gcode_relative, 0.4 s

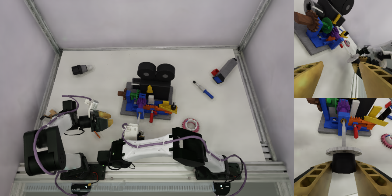R 134 64 87, 71 -17 -68, -14 -98 10, 42. L 216 185 116, 23 -94 -23, -64 -33 70, 80. Camera -159 -4 966, 49 2 -87, 0 -100 -2

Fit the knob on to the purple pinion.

T1 G91 G1 X8.4 Y-0.2 Z-1.3 A-0.1 B0.0 C0.1 S0.0
